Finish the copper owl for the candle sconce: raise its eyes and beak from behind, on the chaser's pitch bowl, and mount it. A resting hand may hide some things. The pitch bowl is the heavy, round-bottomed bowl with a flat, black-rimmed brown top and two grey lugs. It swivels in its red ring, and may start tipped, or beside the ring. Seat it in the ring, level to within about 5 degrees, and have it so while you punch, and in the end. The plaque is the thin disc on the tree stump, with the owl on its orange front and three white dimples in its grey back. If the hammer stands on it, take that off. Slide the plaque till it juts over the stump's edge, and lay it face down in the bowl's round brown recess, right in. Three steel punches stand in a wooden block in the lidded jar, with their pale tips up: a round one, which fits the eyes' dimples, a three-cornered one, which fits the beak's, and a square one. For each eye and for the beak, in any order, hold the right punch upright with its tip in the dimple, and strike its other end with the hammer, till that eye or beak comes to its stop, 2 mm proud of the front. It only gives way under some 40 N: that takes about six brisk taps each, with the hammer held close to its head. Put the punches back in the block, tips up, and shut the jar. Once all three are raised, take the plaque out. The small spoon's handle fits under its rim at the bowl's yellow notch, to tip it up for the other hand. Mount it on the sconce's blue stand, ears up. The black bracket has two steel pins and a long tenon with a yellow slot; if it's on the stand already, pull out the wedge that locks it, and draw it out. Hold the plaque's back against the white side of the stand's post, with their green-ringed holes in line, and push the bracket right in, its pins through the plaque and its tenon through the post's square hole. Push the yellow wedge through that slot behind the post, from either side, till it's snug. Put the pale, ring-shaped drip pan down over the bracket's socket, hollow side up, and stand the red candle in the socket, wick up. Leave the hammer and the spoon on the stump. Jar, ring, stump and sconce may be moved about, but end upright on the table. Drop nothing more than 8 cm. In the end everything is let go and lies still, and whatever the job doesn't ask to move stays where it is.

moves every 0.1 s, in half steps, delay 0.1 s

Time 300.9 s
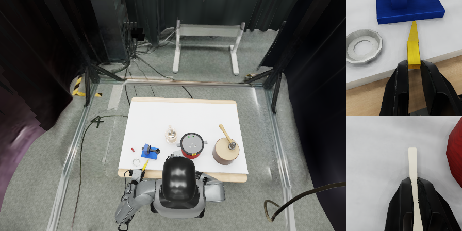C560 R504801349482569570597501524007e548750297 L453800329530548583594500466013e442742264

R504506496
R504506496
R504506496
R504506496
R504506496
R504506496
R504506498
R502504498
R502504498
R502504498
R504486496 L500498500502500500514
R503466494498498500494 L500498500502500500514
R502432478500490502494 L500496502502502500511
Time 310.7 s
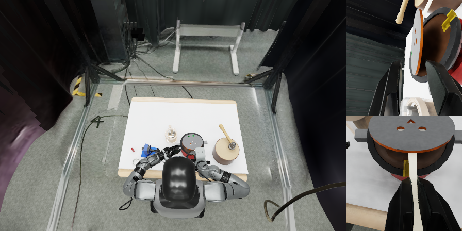C560 R532768341487570570599503514007e577735291 L511766351589514544504592462026e447748295

R498486504 L518508505
R498484506 L518508503
R498486504 L516508503
R498490502 L512506501
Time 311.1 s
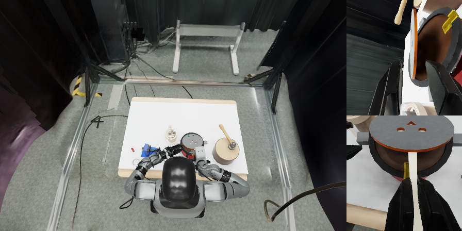C560 R532767341487570570599504515007e577734291 L513766352589514543504592461026e448748296

R498494502 L508504499
R500496502 L504502498
R498496502 L506502498
R500496502 L506500498
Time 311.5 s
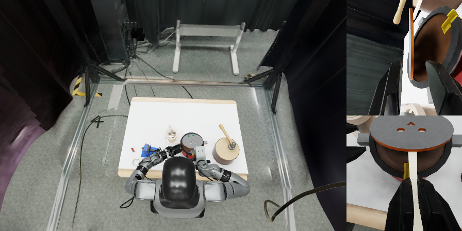C560 R532766341487570570599503514007e577734292 L514767353589515544504592461026e449749297

R498496502 L506500498
R498496502 L504500498
R498496502 L506500498
R498496502 L506500496
R498496502 L506500496
R498496502 L506500498
R498496502 L504500496
R498496502 L504500496
R498496502 L506500496
L504500496
L504500498
L504500496
L504500496
L506500496
L506500496
L504500496
L504500496
L504500496
L506500496
L506500496
L504500498
hold
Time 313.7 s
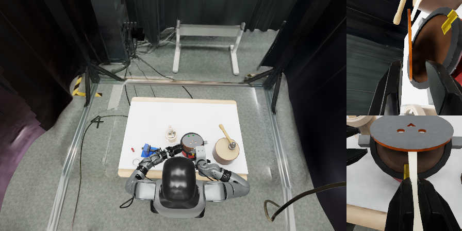C560 R532766342487570570599504515007e577734292 L514767352589515543504592461026e449749297

L516500503496502498500
L527500508492502499500
L529502512490502499500
L523504508492502501500
L519504506
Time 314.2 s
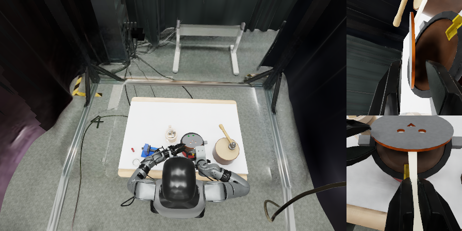C560 R532766342487570570599504515007e577734292 L518767354589515542504591458026e451749299

L518504505
L518504505
L518504505
L518504505
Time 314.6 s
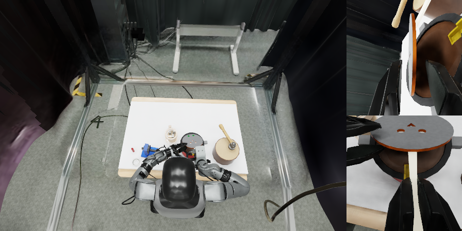C560 R532766342487570570599504515007e577734292 L520767355590516541504590457026e453749301

L514504505
L510502501
L506500500
L506498500500500500474
